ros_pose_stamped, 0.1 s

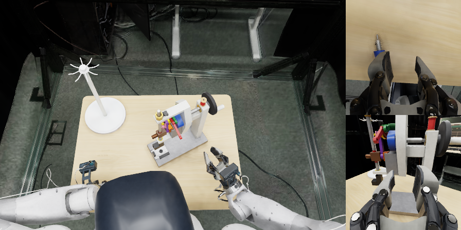R 353 -211 261, 79 54 29, 56 -83 0, 32. L 265 222 79, 42 -7 -91, 23 -96 18, 39. Camera 17 -44 1255, 44 -3 -90, -1 -100 2
right_pose: {position: {x: 0.3528, y: -0.2111, z: 0.2609}, orientation: {x: -0.572, y: -0.174, z: -0.767, w: 0.235}}
right_gripper: {position: 0.0318}
left_pose: {position: {x: 0.2652, y: 0.2221, z: 0.0788}, orientation: {x: 0.967, y: 0.132, z: 0.208, w: 0.063}}
left_gripper: {position: 0.0394}

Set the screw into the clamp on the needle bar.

right_pose: {position: {x: 0.3529, y: -0.2111, z: 0.2610}, orientation: {x: -0.572, y: -0.174, z: -0.766, w: 0.236}}
right_gripper: {position: 0.0322}
left_pose: {position: {x: 0.2399, y: 0.2502, z: 0.0763}, orientation: {x: 0.978, y: 0.142, z: 0.150, w: 0.003}}
left_gripper: {position: 0.0399}
